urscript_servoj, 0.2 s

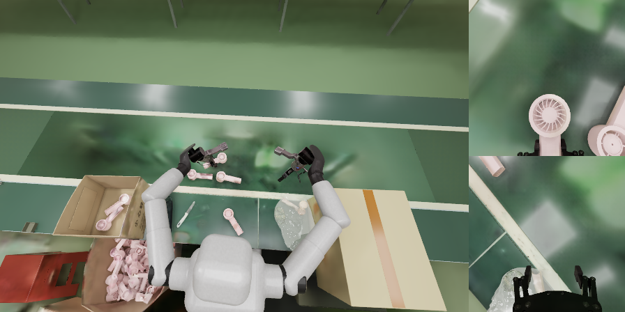R joints 90 43 -105 -55 38 48 73, 505 -305 136, -7 28 -96, 73 -64 -24, 71. L joints -85 22 115 -48 -63 31 -35, 615 131 70, 28 -29 -92, -87 -47 -12, 33. Camera 72 -28 1256, 44 2 -90, 5 -100 0
servoj([1.5656, 0.7507, -1.8276, -0.9546, 0.6717, 0.8316, 1.2798]) # right
rq_move(0) # right
servoj([-1.4903, 0.3806, 2.0130, -0.8348, -1.1003, 0.5433, -0.6133]) # left
rq_move(135) # left

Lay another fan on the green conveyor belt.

servoj([-1.4543, 0.3360, 2.0184, -0.7401, -1.0989, 0.5243, -0.6411]) # left
rq_move(255) # left
